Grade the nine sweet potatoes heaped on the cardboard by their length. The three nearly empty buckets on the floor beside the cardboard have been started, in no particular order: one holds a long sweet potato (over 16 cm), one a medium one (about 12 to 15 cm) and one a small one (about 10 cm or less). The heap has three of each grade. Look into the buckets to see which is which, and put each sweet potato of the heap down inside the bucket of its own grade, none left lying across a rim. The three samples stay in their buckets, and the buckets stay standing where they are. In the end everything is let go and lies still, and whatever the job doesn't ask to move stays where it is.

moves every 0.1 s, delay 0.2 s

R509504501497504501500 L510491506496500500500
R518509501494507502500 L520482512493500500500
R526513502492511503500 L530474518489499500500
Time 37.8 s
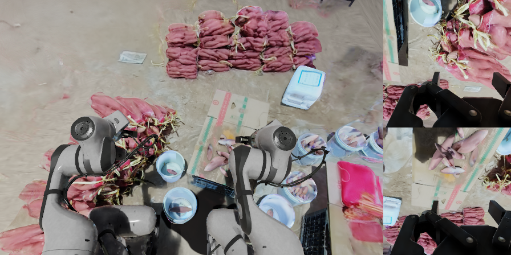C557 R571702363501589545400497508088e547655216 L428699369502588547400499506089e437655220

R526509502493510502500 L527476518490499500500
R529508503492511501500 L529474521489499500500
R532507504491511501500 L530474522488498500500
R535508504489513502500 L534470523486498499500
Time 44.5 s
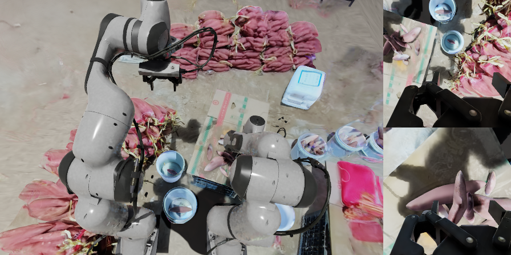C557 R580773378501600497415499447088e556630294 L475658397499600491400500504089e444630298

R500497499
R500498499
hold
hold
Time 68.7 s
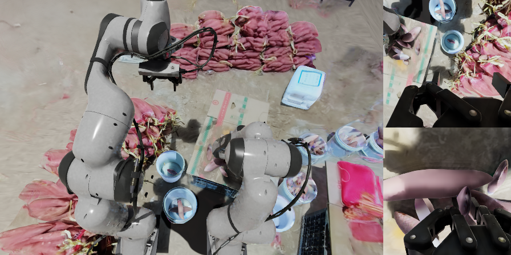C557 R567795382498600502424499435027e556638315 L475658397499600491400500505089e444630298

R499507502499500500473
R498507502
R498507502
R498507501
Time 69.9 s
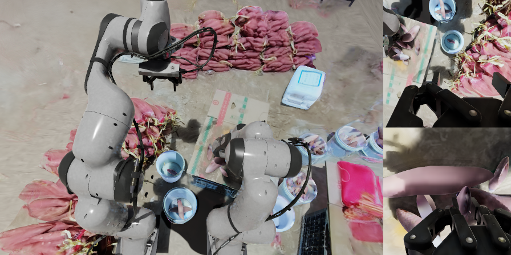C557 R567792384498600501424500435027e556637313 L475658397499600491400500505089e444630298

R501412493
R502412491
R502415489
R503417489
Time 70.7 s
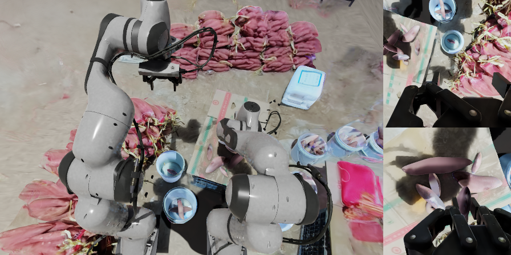C557 R566751386498600502424500435027e552628282 L475658397499600491400500505089e444630298

R503493491
R504496491
R504496492
R503495494
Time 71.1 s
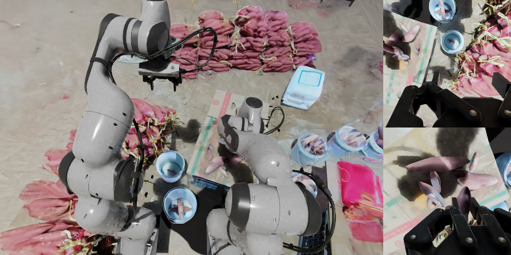C557 R566745385498600502424500435027e552628277 L475658397499600491400500505089e444630298

R501495496
R500495498
R499496499
R499498500
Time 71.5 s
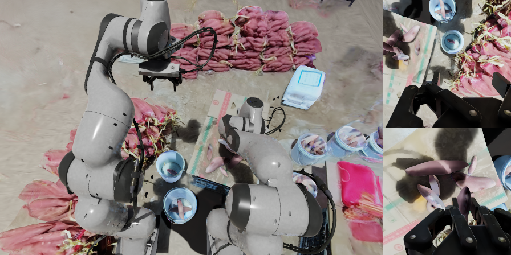C557 R567745383498600500424499435027e552628276 L475658397499600491400500505089e444630298

hold
hold
hold
hold
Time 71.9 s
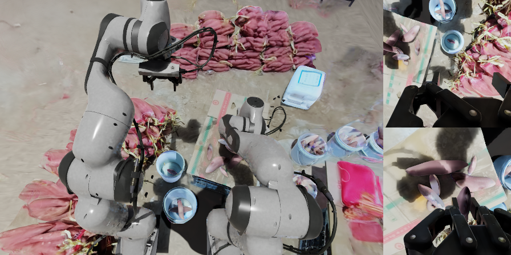C557 R567743383498600501424499435027e552628275 L475658397499600491400500505089e444630298

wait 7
R507505499500501499490e500500503
R526514495498506497490e502500509
R554528487496512494490e505500519
R586544476494518492490e509501530
R610559461492523490490e516503541
R585548469495518493490e514503534
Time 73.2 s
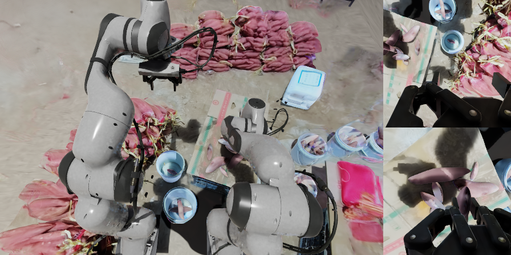C557 R575747380502600497420500440027e553628278 L475658397499600491400500505089e444630298

R589556455494520493490e522506537
R591563438492522493490e531509538
R599573413490526493490e543513539
R572558431493520496490e535511530
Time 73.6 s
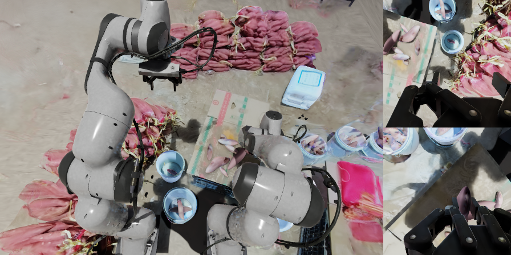C557 R603763367509599487409502458027e558629287 L476658397499600491400500505089e444630298

R562561420493520497490e543515526
R549562413494520498490e550518519
R540566400494522500490e557521512
R526567396495522502490e560523505
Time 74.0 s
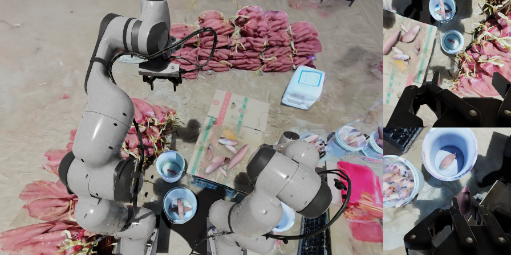C557 R630782338509596472402504482027e571633296 L476658397499600491400500505089e444630298

R511561408497520504490e556523499
R501549430499516503490e547521496
R496534457501511502490e532515495
R496519482502506501490e518508496
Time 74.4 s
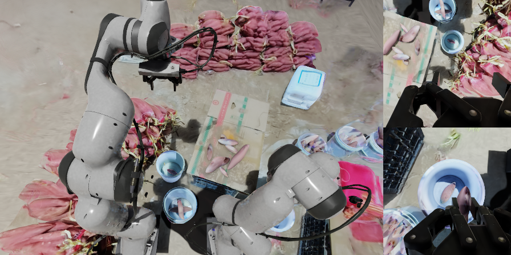C557 R636798309501593464400501500027e584638298 L476658397499600491400500505089e444630298

R497509498503503500490
R499502505504501499490
R500500506504500499490
R500500505503500499490
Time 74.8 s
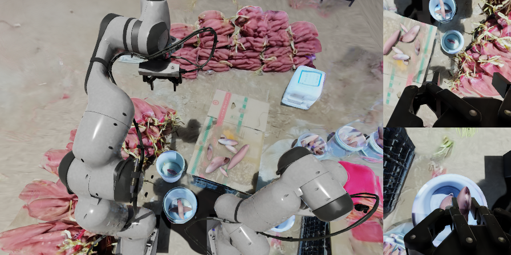C557 R635805300497593463400499507027e591642297 L476658397499600491400500505089e444630298

R500500504503500499490
R499500503
hold
hold
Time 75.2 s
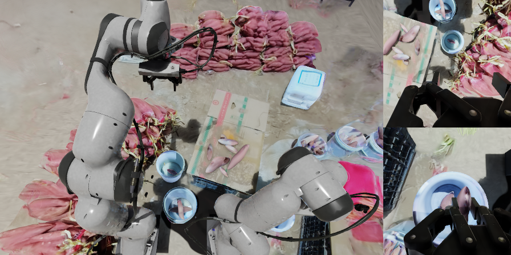C557 R635805301498593464400500507027e591642297 L476658397499600491400500505089e444630298

hold
hold
hold
hold
